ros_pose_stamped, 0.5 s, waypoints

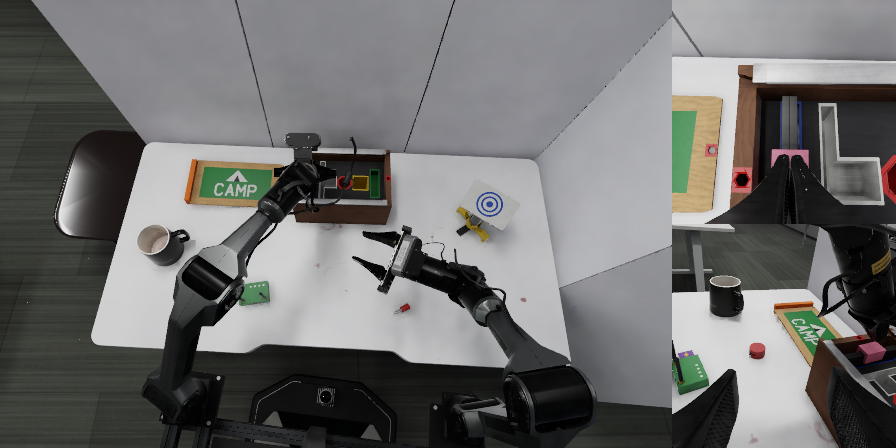R 310 -58 236, 35 92 -19, 94 -34 11, 49. L 534 86 155, 57 3 -82, 5 -100 0, 0. Camera 52 -18 996, 37 3 -93, 7 -100 0
right_pose: {position: {x: 0.3101, y: -0.0584, z: 0.2360}, orientation: {x: -0.612, y: -0.471, z: -0.542, w: 0.331}}
right_gripper: {position: 0.0494}
left_pose: {position: {x: 0.5344, y: 0.0857, z: 0.1547}, orientation: {x: -0.953, y: -0.021, z: -0.301, w: 0.008}}
left_gripper: {position: 0.0000}

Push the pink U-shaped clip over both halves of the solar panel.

right_pose: {position: {x: 0.3101, y: -0.0584, z: 0.2359}, orientation: {x: -0.612, y: -0.471, z: -0.542, w: 0.331}}
right_gripper: {position: 0.0508}
left_pose: {position: {x: 0.5340, y: 0.0850, z: 0.1464}, orientation: {x: -0.956, y: -0.020, z: -0.293, w: 0.007}}
